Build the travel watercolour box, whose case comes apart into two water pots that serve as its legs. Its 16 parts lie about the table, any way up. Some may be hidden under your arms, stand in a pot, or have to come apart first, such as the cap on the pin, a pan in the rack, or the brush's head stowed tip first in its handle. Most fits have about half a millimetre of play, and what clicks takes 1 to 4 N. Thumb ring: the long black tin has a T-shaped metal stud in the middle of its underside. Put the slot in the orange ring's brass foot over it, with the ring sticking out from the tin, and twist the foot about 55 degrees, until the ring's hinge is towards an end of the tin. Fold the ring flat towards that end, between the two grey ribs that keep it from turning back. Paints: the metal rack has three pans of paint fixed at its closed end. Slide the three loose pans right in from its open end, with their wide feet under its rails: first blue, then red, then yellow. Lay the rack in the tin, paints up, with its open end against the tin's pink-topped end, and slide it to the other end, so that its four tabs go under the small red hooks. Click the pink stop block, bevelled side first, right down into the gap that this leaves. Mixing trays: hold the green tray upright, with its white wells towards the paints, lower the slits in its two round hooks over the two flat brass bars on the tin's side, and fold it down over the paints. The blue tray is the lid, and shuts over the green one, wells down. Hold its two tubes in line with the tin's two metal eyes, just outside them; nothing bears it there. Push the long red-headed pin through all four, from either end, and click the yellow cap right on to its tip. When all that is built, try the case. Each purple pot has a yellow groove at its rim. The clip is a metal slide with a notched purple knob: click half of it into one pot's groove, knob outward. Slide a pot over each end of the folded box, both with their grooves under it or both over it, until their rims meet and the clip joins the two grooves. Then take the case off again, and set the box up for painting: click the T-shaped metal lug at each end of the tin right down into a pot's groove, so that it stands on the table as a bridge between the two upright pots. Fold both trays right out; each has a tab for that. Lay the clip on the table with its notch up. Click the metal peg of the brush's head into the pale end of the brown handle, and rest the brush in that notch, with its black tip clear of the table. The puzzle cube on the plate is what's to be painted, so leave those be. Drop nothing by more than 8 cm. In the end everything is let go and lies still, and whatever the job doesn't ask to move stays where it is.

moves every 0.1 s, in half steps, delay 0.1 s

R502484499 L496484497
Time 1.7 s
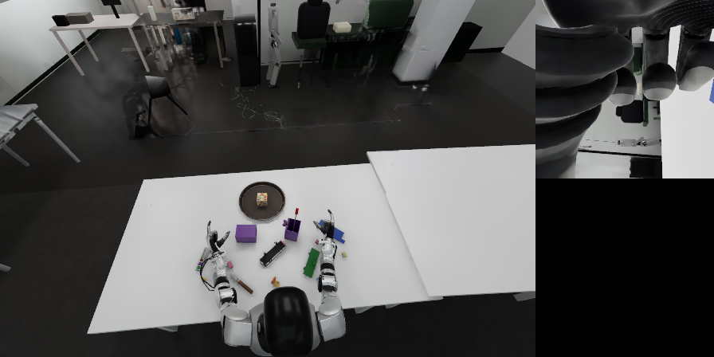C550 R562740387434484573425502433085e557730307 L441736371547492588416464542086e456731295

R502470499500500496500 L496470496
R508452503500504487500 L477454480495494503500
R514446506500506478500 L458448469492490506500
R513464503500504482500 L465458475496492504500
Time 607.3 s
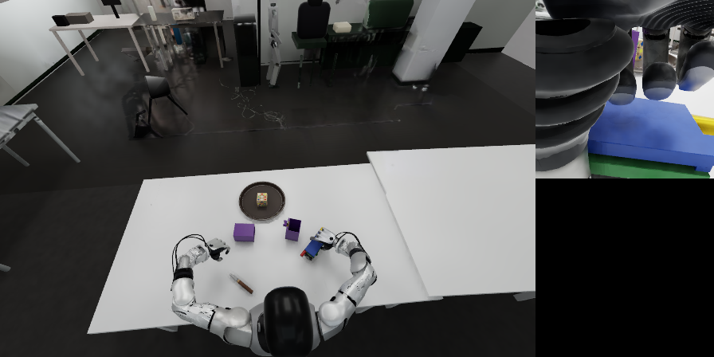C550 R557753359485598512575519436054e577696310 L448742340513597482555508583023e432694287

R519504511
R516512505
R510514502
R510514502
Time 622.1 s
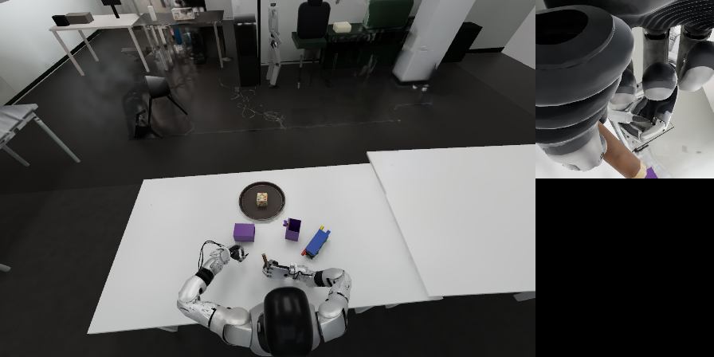C550 R495756335444544570582538543014e564722310 L468752341553578467501538592013e433700291

R498494501 L523492524478472473490
R498496501 L523492524478472473490
L522492522478472473490
L524490522479472470490
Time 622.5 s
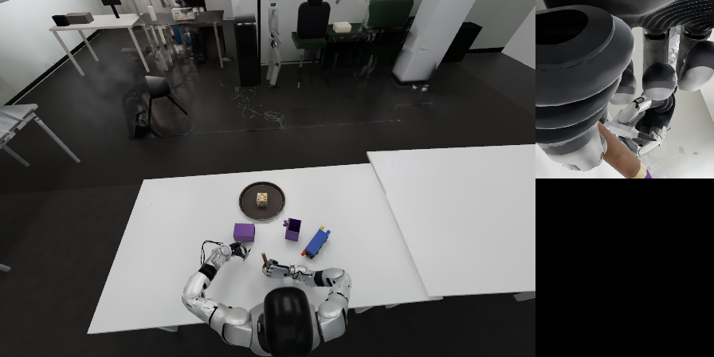C550 R495755336443543570582538543014e564722310 L472752345570564467493552585013e436703294

L524490522479472470490
L527490522479472470490
L526494521477472471490
L524492522477472471490
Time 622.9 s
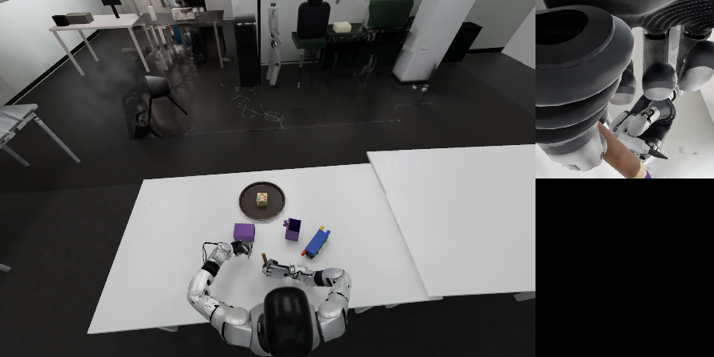C550 R495755336443543570582538543014e564722310 L476751348584547473488565575013e438706297

L524492522477472471490
L522492522477472471490
L523492524479472470490
L525492523479472470490
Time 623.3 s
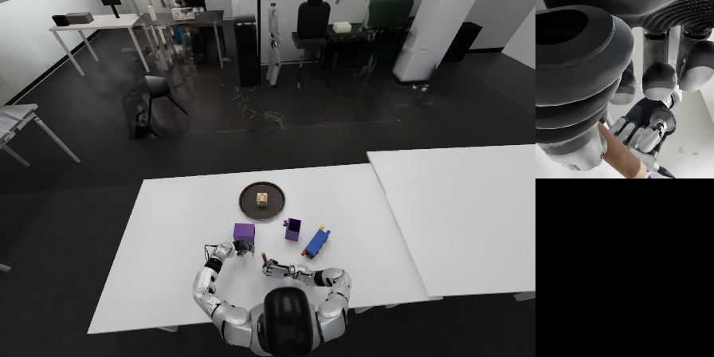C550 R495755336443543570582538543014e564722310 L480751351594529483487577563013e441708300

L524492522480474472490
L522494518480476474490
L518494513484482481490
L515494513488486484490
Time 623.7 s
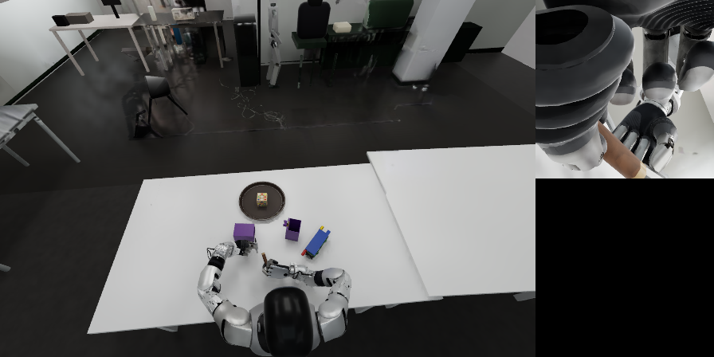C550 R495755336443543570582538543014e564722310 L483751355599514496490586551013e445711302

L517494512488488484490
L521490514489486483490
L518490513489486483490
L518488513492488484490
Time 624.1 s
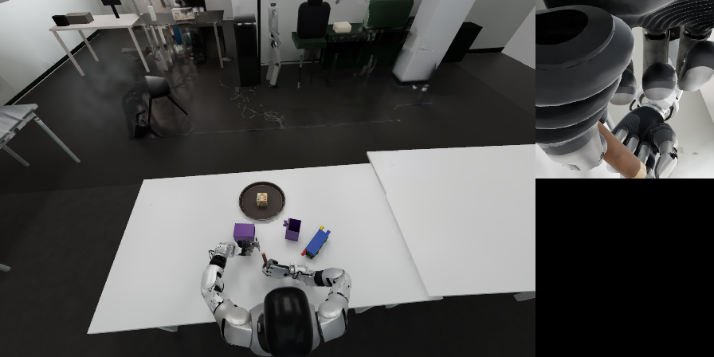C550 R495755336443543570582538543014e564722310 L485751357600505505493590543013e447712304

L514492506495494489490
L511492504497498495490
L509494500
L509496500
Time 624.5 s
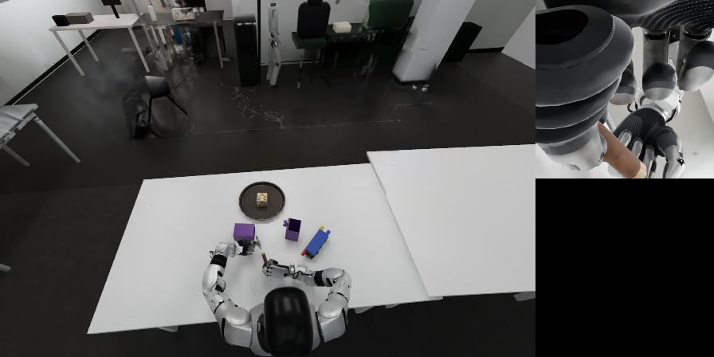C550 R495755336443543570582538543014e564722310 L486750358600502510495592540013e448713304

L510494502
L509494500
L507494501
L507496501
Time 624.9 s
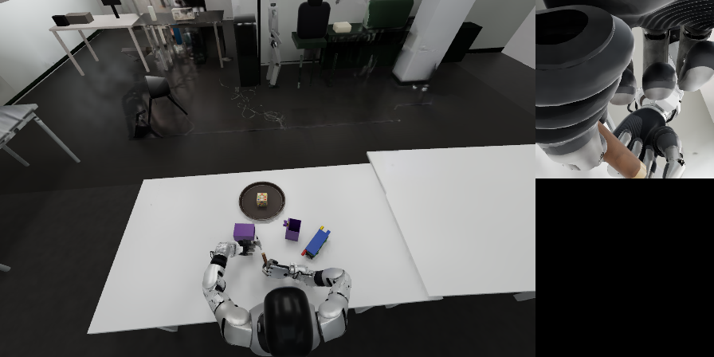C550 R495755336443543570582538543014e564722310 L486750358600501510495592539013e448713304

L504496500
hold
hold
hold
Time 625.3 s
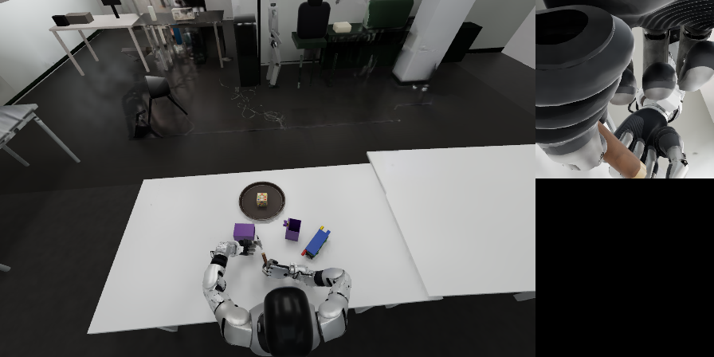C550 R495755336443543570582538543014e564722310 L487750358600500509496592540013e448713304

hold
L501502497
L502502495
L503504492503500501490
L502504490
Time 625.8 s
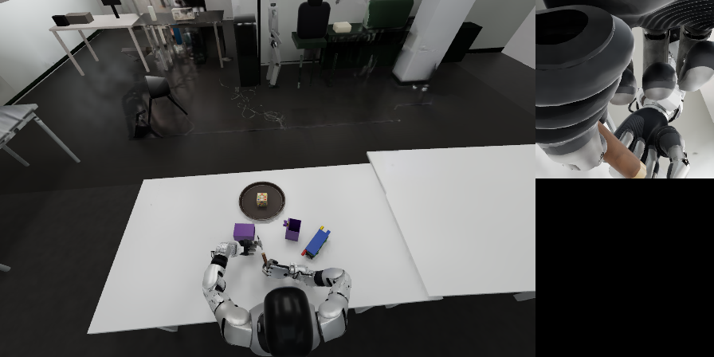C550 R495755336443543570582538543014e564722310 L487750357600500508496592540013e447713304

L504504489
L502502490
L502502495
hold
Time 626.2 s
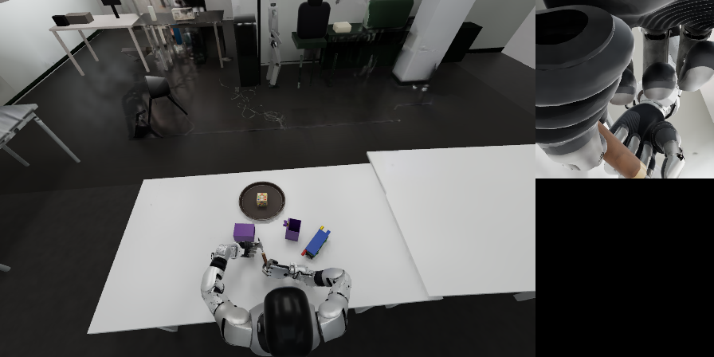C550 R495755336443543570582538543014e564722310 L488750355600501508496591541013e446714302

hold
hold
hold
L497504499
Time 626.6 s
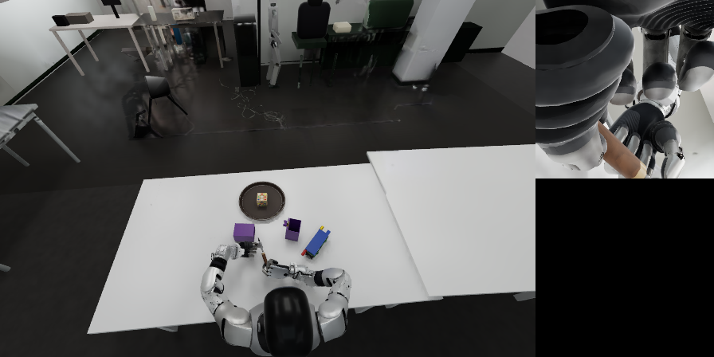C550 R495755336443543570582538543014e564722310 L488750355600501508496591541013e446714302

L496504497
L498504496
L499504494
L499502494
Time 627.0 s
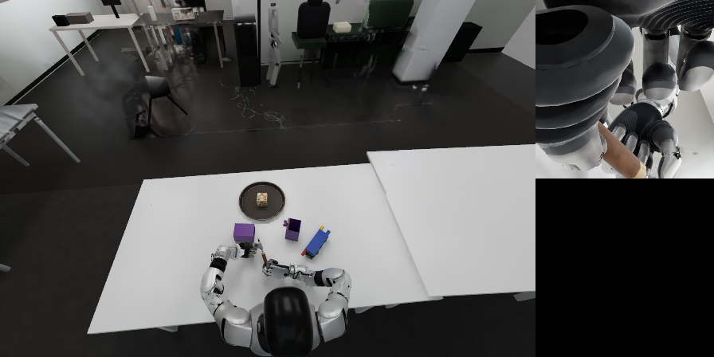C550 R495755336443543570582538543014e564722310 L488751355600500509496591541013e446715302

L500500496
L502500495
L501502493
L501502493
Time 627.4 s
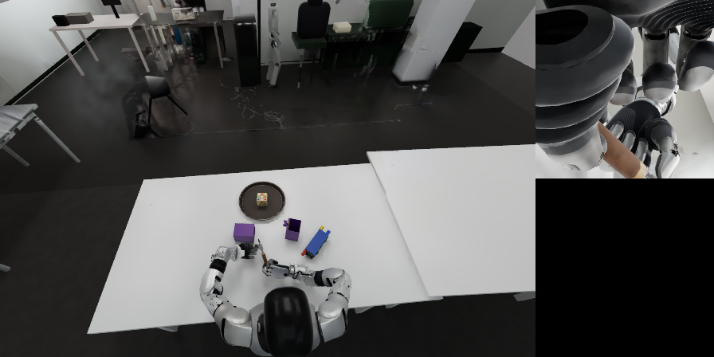C550 R495755336443543570582538543014e564722310 L488751354600500509496591541013e445715301

L501502493
L503504492
L502504490
L504504489
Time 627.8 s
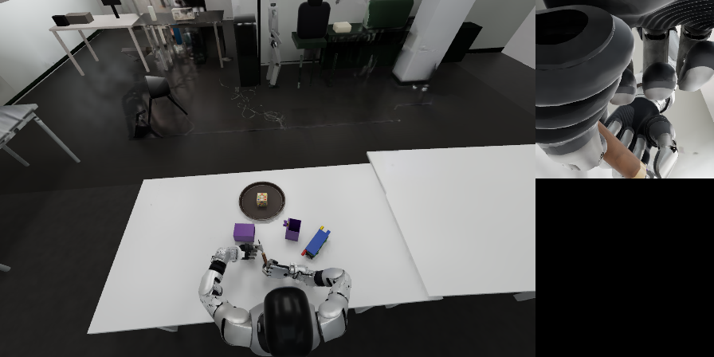C550 R495755336443543570582538543014e564722310 L489751353600500509496591541013e444716300

L503502492
L503504492
L504504489
L501502493
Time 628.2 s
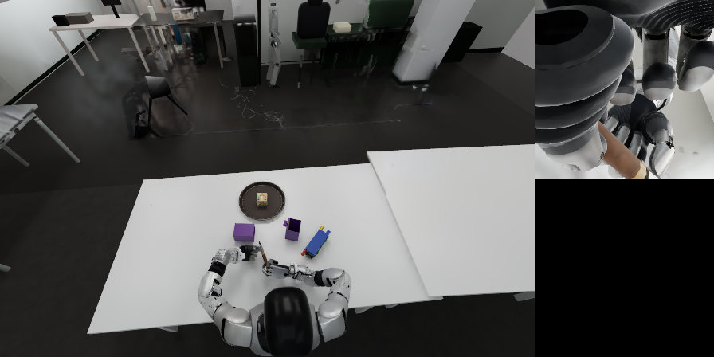C550 R495755336443543571582538542014e564722310 L489751351600500509496591541013e444716299

L502502495
L501502497
L501502497
L500504496
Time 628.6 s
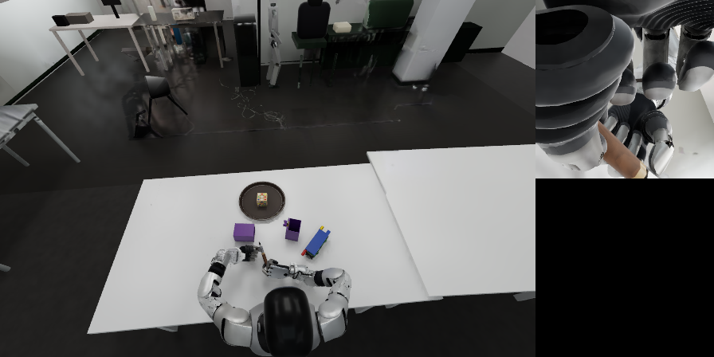C550 R495755336443543570582538543014e564722310 L489751351600500509496591542013e444716298

L501504497
L501502497
L501504497
L501504497
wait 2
R499500503 L501502497
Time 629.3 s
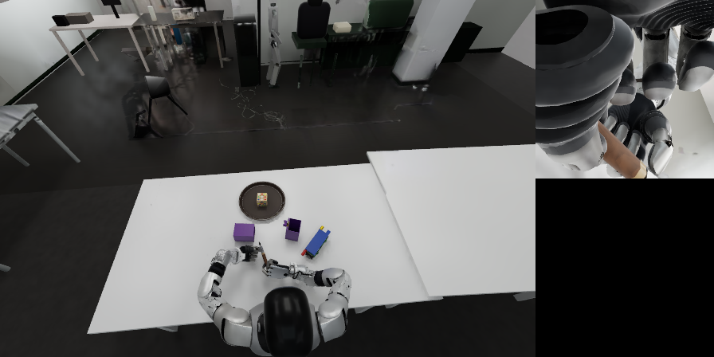C550 R495755336443543570582538543014e564722310 L489751351600500509496591541013e444716298

R498498505 L502502495
R497498508 L502502495
R496496511 L504500496
R496494515 L504500496
R495492518 L505498493
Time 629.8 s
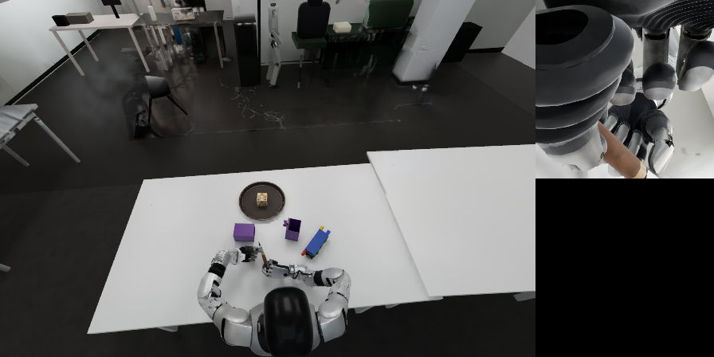C550 R495756335443544569582538543014e564722311 L489752351600501510495591541013e443717298

R495490518 L507498492
R495488518 L509498491
R497488517 L511498490
R499488516 L511498490
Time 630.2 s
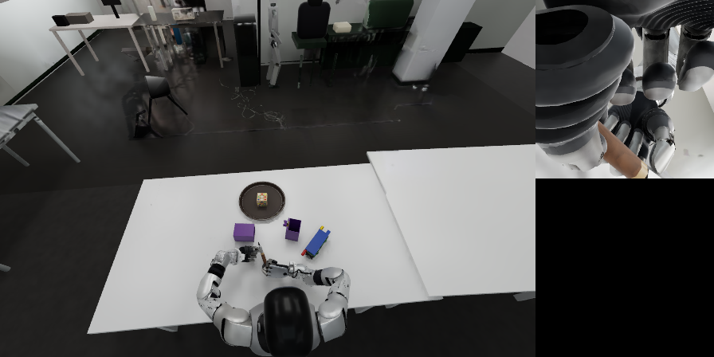C550 R494756336442544568581538544014e563722311 L488752351599502511494590543013e443717297

R499490516504504503490 L511498490
R499488516504506503490 L512498492498504496490
R500490513504506503490 L513500489498504496490
R500490513504504503490 L513500489498506496490
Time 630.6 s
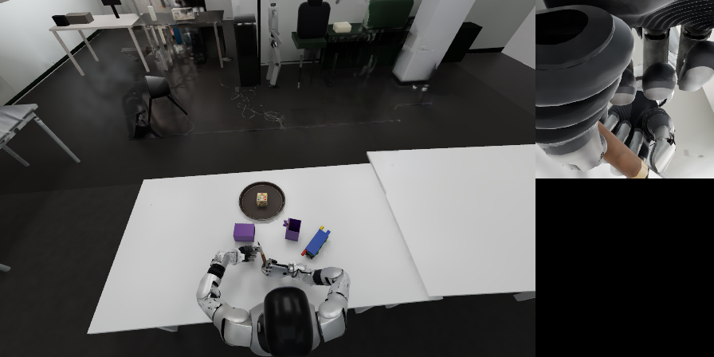C550 R494756336442544568581538544014e563722311 L488752351599502511493590543013e443717297

R500490513 L513500489497506495490
R500490513 L512500488496506496490
R499490512 L512502488496506496490
R501492511 L512502488496506497490
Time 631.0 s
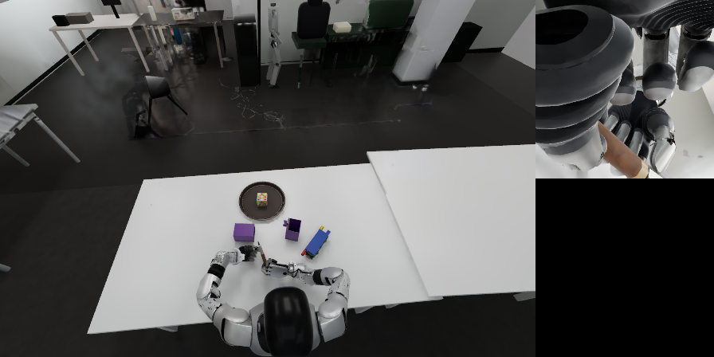C550 R494756336442544569581538544014e563722311 L488752351599502511493590544013e443717297

R501490511 L512502488496506497490
R499490512 L512502488496506497490
R501492511 L512502488496506496490
R501492511 L512502488496504497490
R501492511 L512502488495504498490
R501492511 L513502489495504498490
R501492511 L512502488494506496490
R501492511 L512502488496506496490
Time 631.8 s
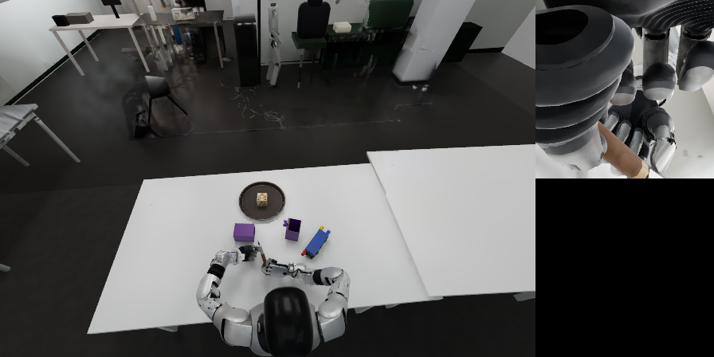C550 R494756336442544569581538544014e563722311 L488752351599502511493589544013e443717297

R501492511 L512502488496504496490
R501492511 L512504488496504496490
R500494509 L509502491496504496490
R501494506 L507502492496506496490
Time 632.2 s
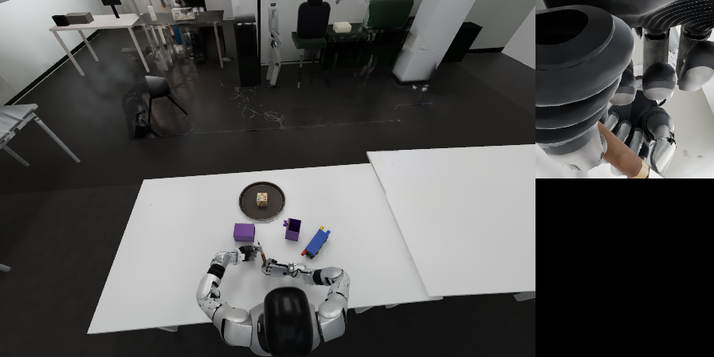C550 R494756336442544569581538544014e563722311 L488752351599502511493589544013e443717297

R500496504 L506502495494506496490
R501500502 L505502497495504498490
L503502496
R501502497 L503504496
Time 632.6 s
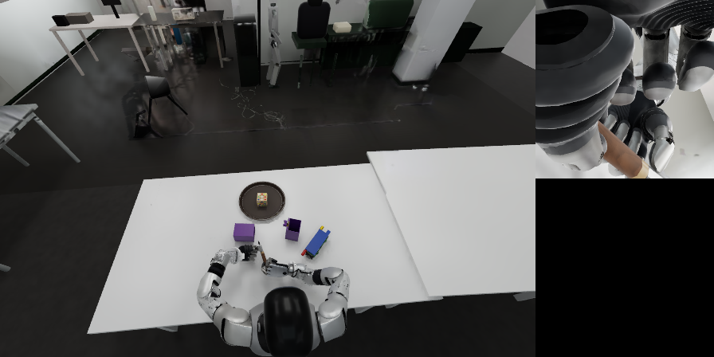C550 R494755337442543570581539543014e563722311 L488751352599501510495590543013e443716298

L503504496497502499519
L503504496498502501519
L503502496498502501512
R502508490 L495496509
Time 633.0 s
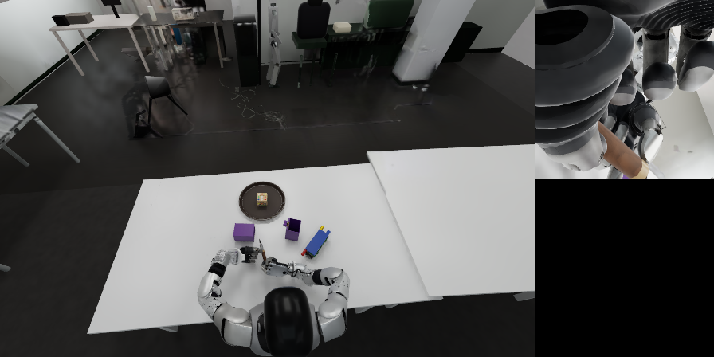C550 R494754338444541572582539541014e563722311 L489752350600500508497592540024e444717298

R500508491 L495496509
R501508493 L495496507
R502506495 L496496506
R503504496 L497496504
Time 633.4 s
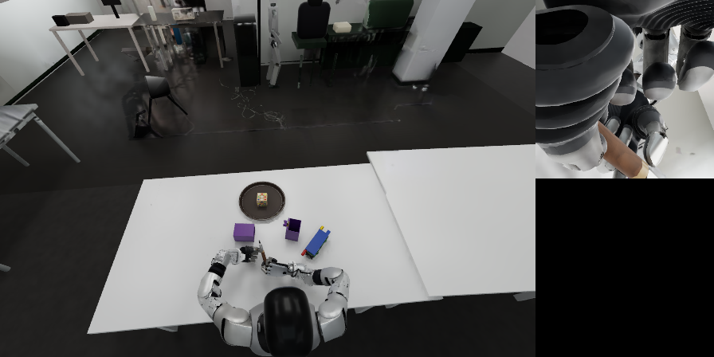C550 R494755338443542571582539543014e563722311 L489752350600500508496591541024e444717298

R501504497 L497498504
hold
hold
hold
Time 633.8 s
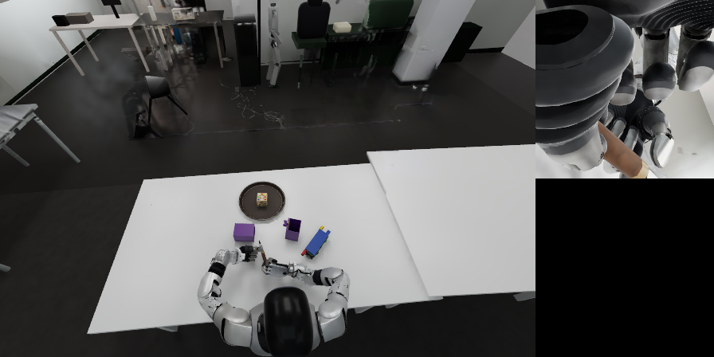C550 R494755337443542571582539543014e563722311 L489752351600501509496591541024e443716298

hold
R519500502 L483500497
R538500504 L468500498
R554496496500504500490 L451498495503504505500
R557490485497506499490 L447496493504506512500
